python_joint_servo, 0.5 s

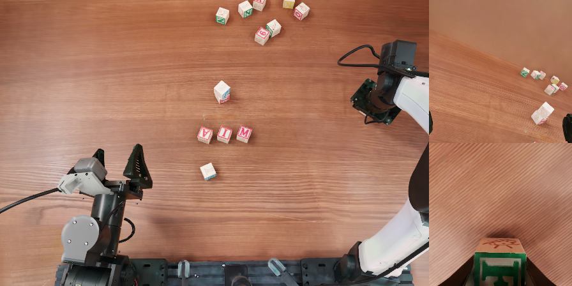R joints -12 112 70 -31 9 26, 396 -358 23, 23 -21 -95, -64 -77 2, 30. L joints -8 1 1 -6 -3 -23, 240 227 177, 99 -7 -9, -3 -92 39, 91. Camera 64 30 783, 30 1 -95, -1 -100 -2
right.servo_j([-0.208, 1.963, 1.222, -0.540, 0.154, 0.460])
right.gripper.move(0.030)
left.servo_j([-0.135, 0.010, 0.010, -0.101, -0.057, -0.393])
left.gripper.move(0.091)

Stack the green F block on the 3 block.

right.servo_j([0.065, 1.807, 1.359, -0.757, 0.160, 0.458])
right.gripper.move(0.025)
